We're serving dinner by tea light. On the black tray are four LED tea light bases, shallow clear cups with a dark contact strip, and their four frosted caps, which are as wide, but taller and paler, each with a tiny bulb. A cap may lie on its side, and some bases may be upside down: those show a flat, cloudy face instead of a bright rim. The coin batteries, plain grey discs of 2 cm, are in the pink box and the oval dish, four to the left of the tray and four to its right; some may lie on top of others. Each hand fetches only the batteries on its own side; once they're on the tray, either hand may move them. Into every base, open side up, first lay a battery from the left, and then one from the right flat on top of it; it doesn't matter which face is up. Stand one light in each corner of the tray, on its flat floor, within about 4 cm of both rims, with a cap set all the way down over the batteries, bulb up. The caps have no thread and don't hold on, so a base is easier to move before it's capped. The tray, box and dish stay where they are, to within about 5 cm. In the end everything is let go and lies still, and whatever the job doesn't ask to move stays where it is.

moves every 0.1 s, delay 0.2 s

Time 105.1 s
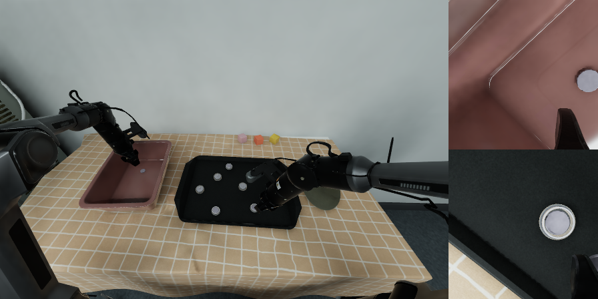C543 R530620315484597521580500560019 L411619357504599512574505433035

R490501498501497501500 L502510497496501498500
R491501499 L502508497496501498500
R493503500 L505506497497501498500
R493505501 L507505497
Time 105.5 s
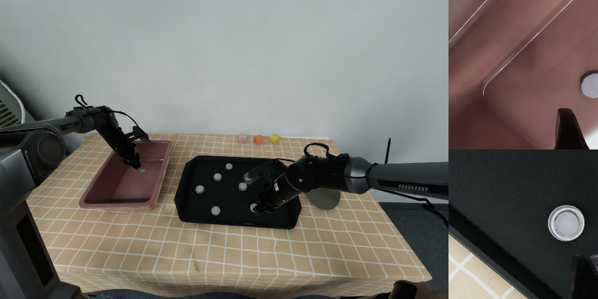C543 R529620314484597521578500562019 L410623357505599509573503432035

R494506502 L509505497
R494506502 L509505498
R495504501 L509504497
R496503500 L508503497
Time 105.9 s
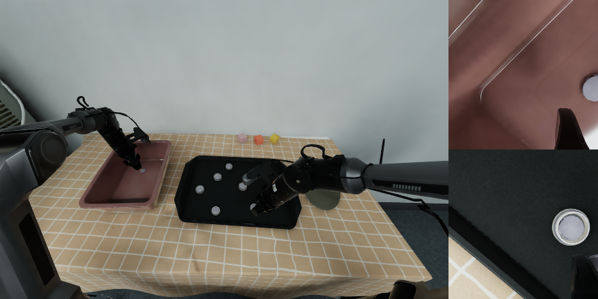C543 R528622315484596521578500562019 L411624357505599509573502431035

R496502499 L506502497
R496501499 L506502497
R497501499 L506502497
R497501499 L505502497
R497501499 L503502497
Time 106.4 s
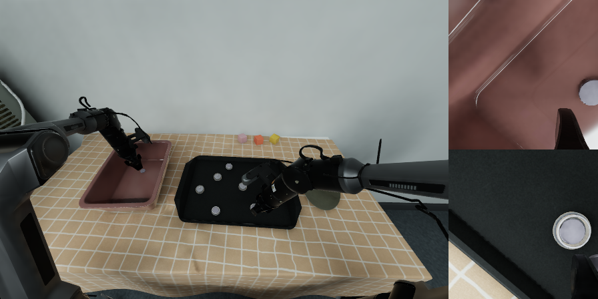C543 R528622315483596521578500562019 L412624357506599508572501431035

R498501499 L501501497
L501501497
L500501498
hold
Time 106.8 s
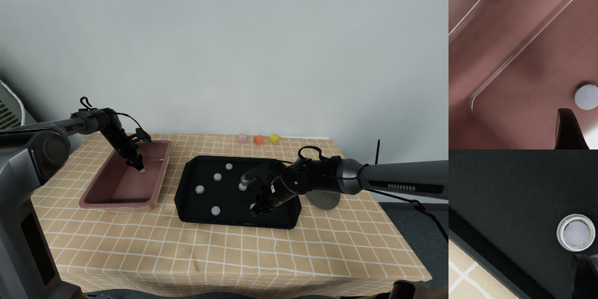C543 R527622314483596521578500563019 L412624357506599508573501431035

hold
hold
R496507503 L502505501499500502500
R493513504500499499500 L503510503498500503500
R491515506 L503513504498500504500
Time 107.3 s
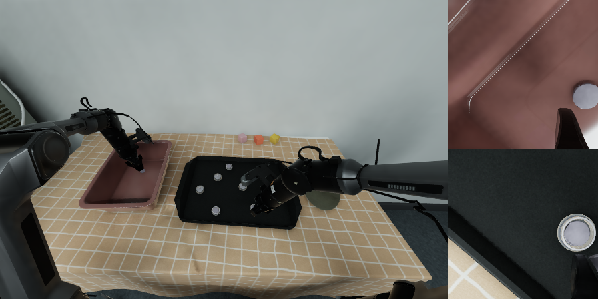C543 R527623315483596521578500563019 L413625357507600507573500432035

R492511506 L500510505499500504500
R494505507 L498507505500500503500
R495501507 L497505505
R496500507 L496506505
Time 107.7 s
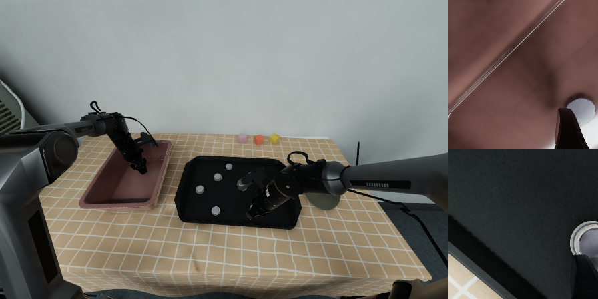C543 R525628315484597519578500563019 L415629356505600503573498432035

R496500507 L496507505
R497500506 L497508504
R497500506 L497509503
R497499506 L497507502
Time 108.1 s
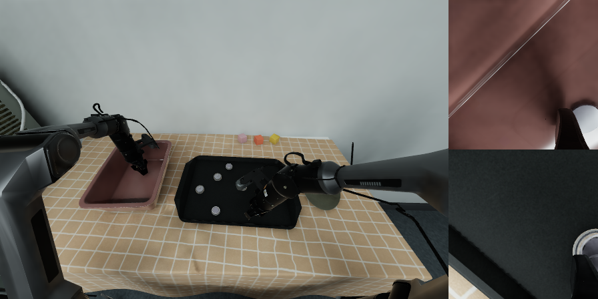C543 R525630315484597520578500563019 L415632356505600503574498432035

R498498505 L497504503
R498497505 L497502503
R498497505 L497502503
R498497504 L497502502
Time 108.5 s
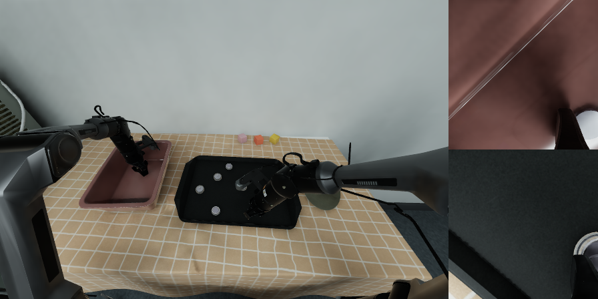C543 R524630316484597520578500563019 L415632356505600503574499432035

R499498503 L497502502
R500499502 L498502502
L498502501
L498502500
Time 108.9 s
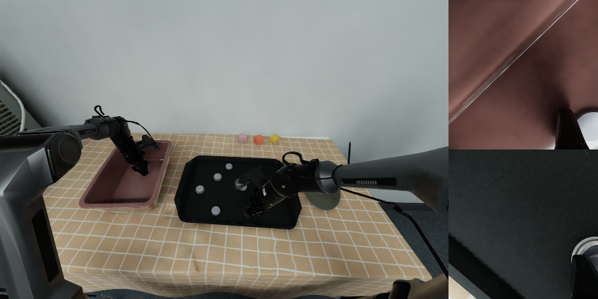C543 R524629317484596521577499564019 L414632357504600504573500432035

L499502500
L499502500
R501500500499500500514 L499502499499500500486
R501500499499500500513 L499502500499500500486
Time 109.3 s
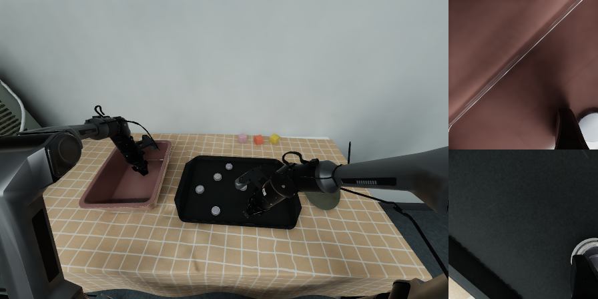C543 R524629317484596521577499564019 L414633357504600504573500432035

R500493499499500500508 L499501500499500500484
R501488498 L499501500499500500490
R501489499 L499493501500500500494
R500492499 L499485501500500500495
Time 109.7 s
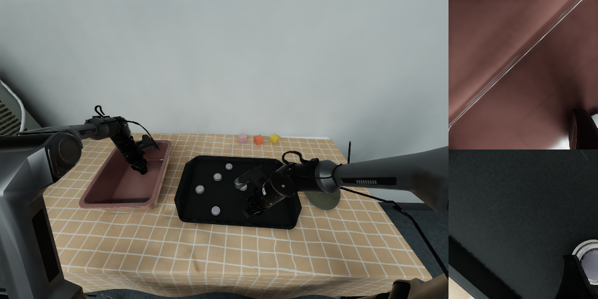C543 R524628317484597521577499564031 L414633357504600504573500432019

R506490501501503501500 L500472501503499501495
R512487502501505501500 L501460501506497501505
R516487505501507501500 L505449502510495501500
R520491506499507500500 L509445501511494500500
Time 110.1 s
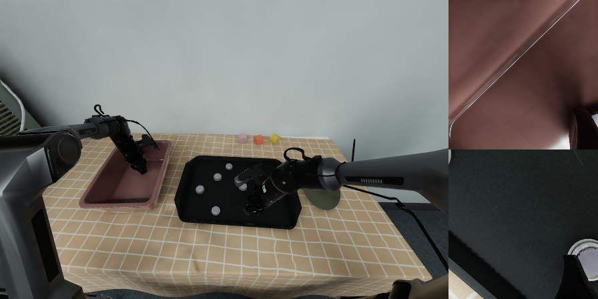C543 R524625318483596522578499563031 L414629358502600506574502432019

R520494505499507499500 L511449500510495500500
R521495505498507499500 L517452499509496499500
R521495506498507499500 L523454497509497499500
R519496506498506499500 L523461496508498499500
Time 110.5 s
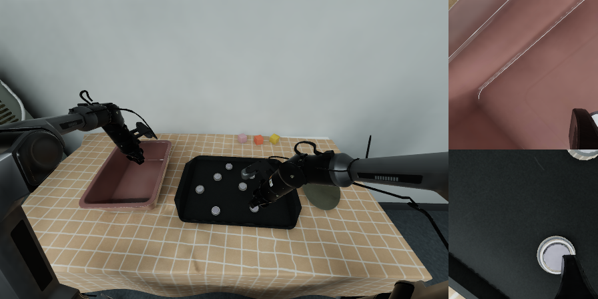C543 R530623321485596523583499556031 L417613359501598518577511437019

R520497507498507499500 L528466495506499498500
R522497508497508499500 L532471495505500498500
R524497510497510499500 L538477494503501497500
R525497510496510498500 L541482493502501497500
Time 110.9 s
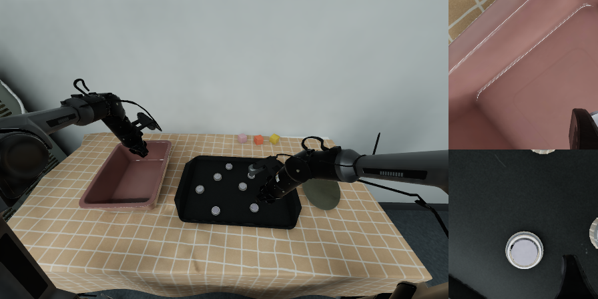C543 R535623323488597522586499551031 L425606358502597524577514438019

R525498510496510498500 L542489493501501497500
R526499509496510498500 L542494492500501497500
R527501509495510498500 L542495494500501497500
R527501509495510498500 L542494496500501497500
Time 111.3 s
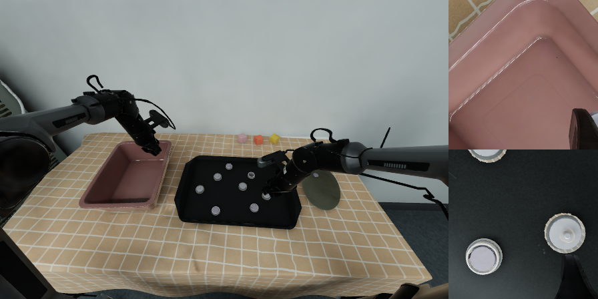C543 R543621328491597521591499542031 L438605356504597524576512436019

R527501509495510498505 L542496497500501497500
R527501509495510499505 L542498497500501497500
R527502509495510499500 L542499497500501498500
R526502509495510499500 L542498498500501498500
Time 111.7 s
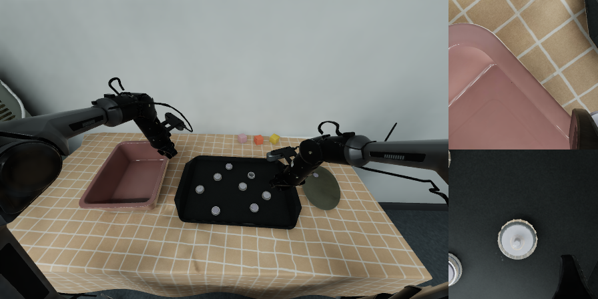C543 R551621332495598519595499532035 L451606354507597522575510434019

R525502508494510499500 L542498500500500497500
R525501508495509499500 L542498500500500497500
R525501508495509499500 L542498498500500497500
R525501508495509500500 L543498497500500497500
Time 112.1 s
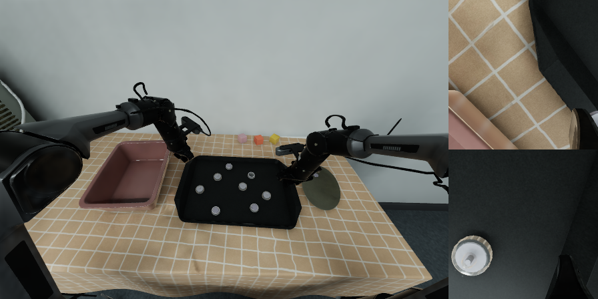C543 R559622336498599515598499522035 L465609353508598520573508433019

R525502508495509500500 L543498497501500497500
R526502508495509500500 L542498497501499497500
R525502508495509500500 L542498497501499496500
R524501508495509500500 L543497498501499496500
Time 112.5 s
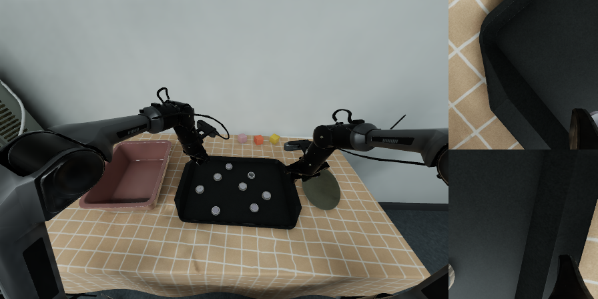C543 R568622341500599512599499511035 L480613352510598519573505432019

R524501508496509501500 L543497499502500496500
R524501507496509501500 L544497499502500496500
R524501507496508501500 L544497498502500496500
R524501508496508501500 L544496498502499495500
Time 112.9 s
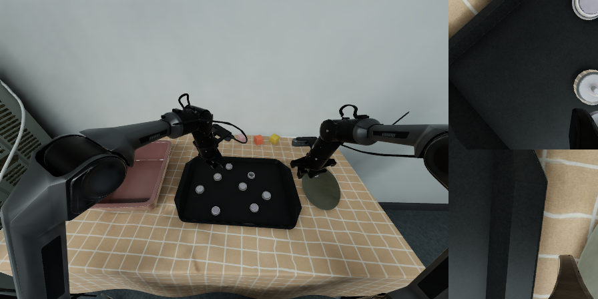C543 R575622345501599510600499503035 L491615351512598518572504431019

R523502507497508501500 L543497498502499495500
R521502507497507501500 L543497498502499495500
R519502505497507501500 L542497498503500495500
R516501504497506501500 L539496498503500495500
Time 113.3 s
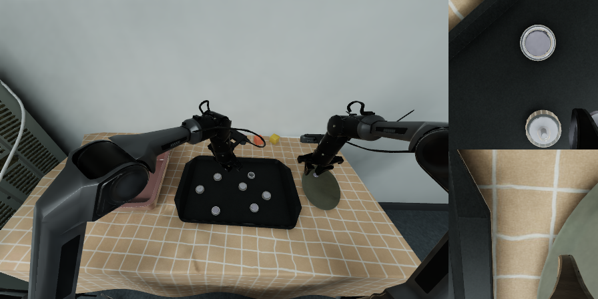C543 R583622349502600508600498496035 L505618349515597519572502431019

R511501501498504501500 L528493499502500496500
R509501501498504501500 L525492501503499496500
R508501501498503501500 L522491502503499496500
R508501500498503501500 L520491501502499496500
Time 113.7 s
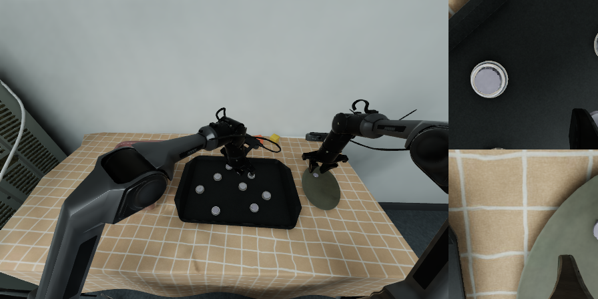C543 R587623351502600507600498491035 L514621348517596520572501430019

R507501499498503501500 L518491500502500496500
R506501499498503501500 L515491500502500496500
R506501499498503501500 L514491500502500497500
R505501499498503501500 L513490501502499496500
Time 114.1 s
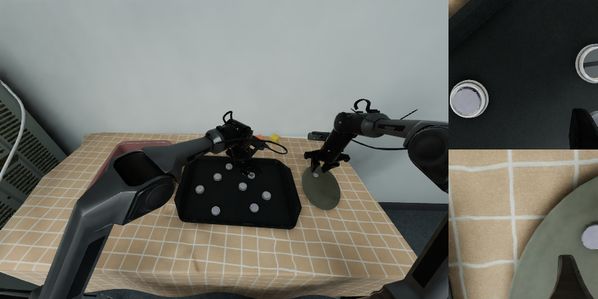C543 R589623352502600507599498489035 L519622348518596520572501430019

R503503498 L511491503501499497500
R502504497 L509493504501499497500
R501506497 L508495504
R501505497 L505494502
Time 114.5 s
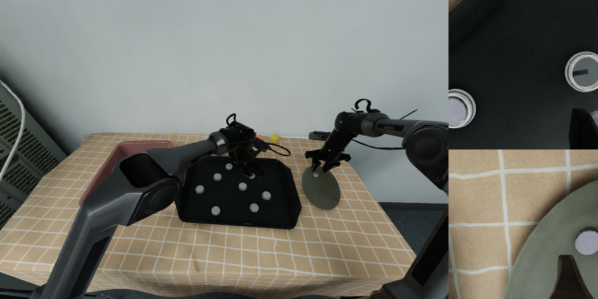C543 R590624353502600506599498488035 L521624348519596521572501430019

R501503497 L505491502
R501502497 L506488502
R501501497 L506487502502499497500
R501501497 L505487502502499497500
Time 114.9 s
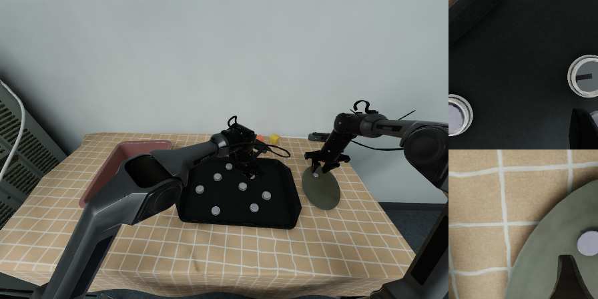C543 R590625353502600505599498488035 L521626348519596520572501430019

R501501497 L506487502502499497500
R500501497 L505487502
R500501497 L504489502
R499501498 L502492501
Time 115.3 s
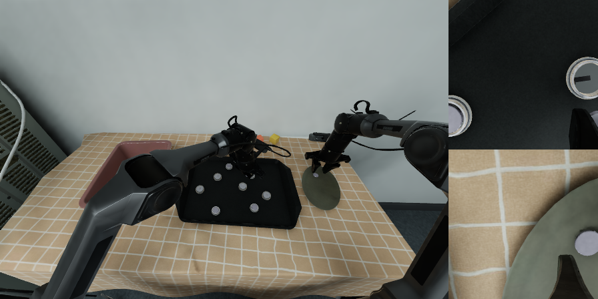C543 R591625352502600505599498488035 L522625348519596521572500431019

R499501498 L501495500
L500498500
hold
hold
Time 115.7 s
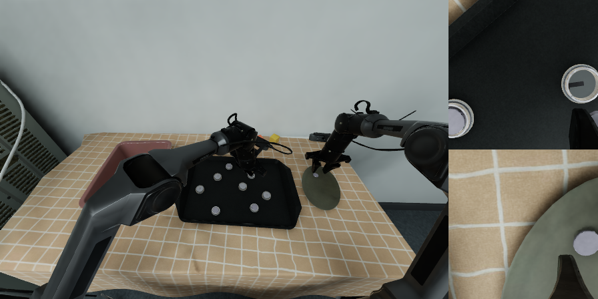C543 R591625352502600505599498487035 L523622349521595522572500431019

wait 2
R501506502501499501500 L503506503
R502510504 L506511506
R502513504 L508516507
R502511505 L505519505
R502510505 L503517502497500502500
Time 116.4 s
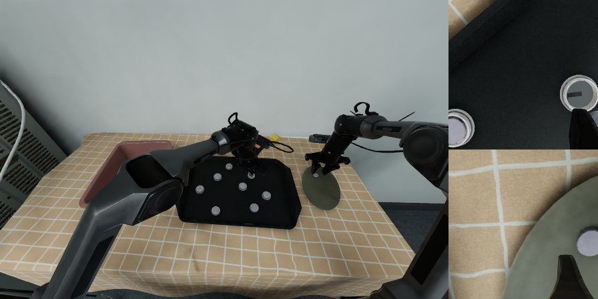C543 R591627352501600504599500487035 L525623351522595524572500431019

R502509504 L501513500497500502500
R501509503 L499511499497500502500
R501509502 L499511499498500502500
R501509502 L499511499
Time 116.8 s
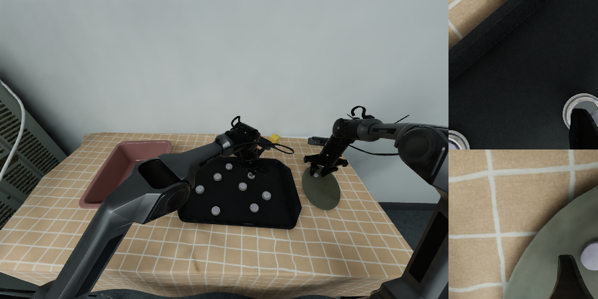C543 R591631352501600504599500487035 L526625353522595523572500431019

R501508503 L499511499
R501505503 L498510498498500502500
R501503503 L498509498
R501503502 L498508497
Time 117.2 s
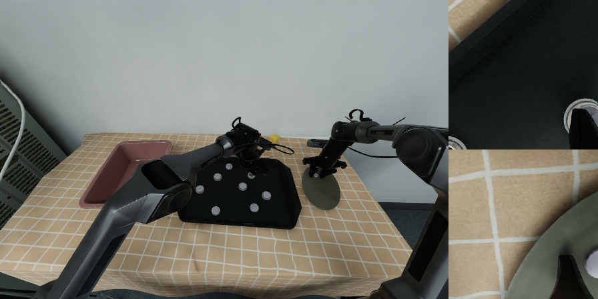C543 R591632353501600505599500487035 L527626353522595523572500431019

R501503502 L498508497
R501503502 L497508497498500502500
R501503501 L498506498
R501503501 L499504498
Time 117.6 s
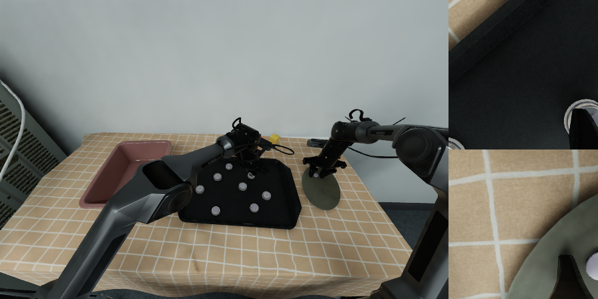C543 R591632353501600505599500487035 L526627353521595523572500431019

R501503501 L499502499
R501503501
R501503501500500500486 L500499500500500500514
R501503500500500500486 L500497500500500499513
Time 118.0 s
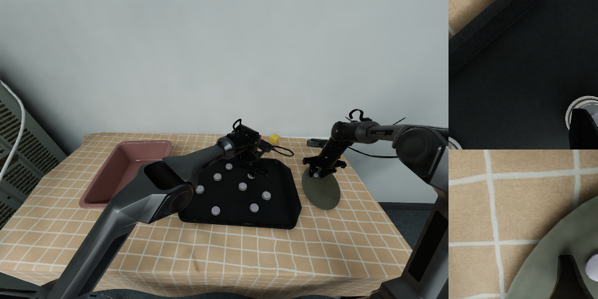C543 R591632353501600505599500488035 L526628352520595522572500431019

R501502500500500499483 L500492500500500499508
R501503498499500499491 L500486500
R501495499499500499494 L496479496
R501487500500500499495 L493472492
